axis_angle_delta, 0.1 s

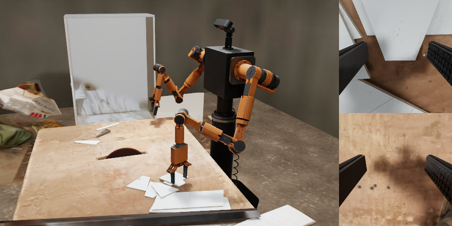R 366 -386 93, 23 3 -97, 1 -100 -3, 73. L 475 414 28, 0 0 -100, -94 -34 0, 71. Camera 980 1681 882, -32 -88 -34, -94 34 0

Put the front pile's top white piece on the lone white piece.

right position: 0.0 0.0 0.0
left position: -0.1 0.1 -1.0; rotation: -0.18 -0.14 0.97 0.3; gripper: 7.3
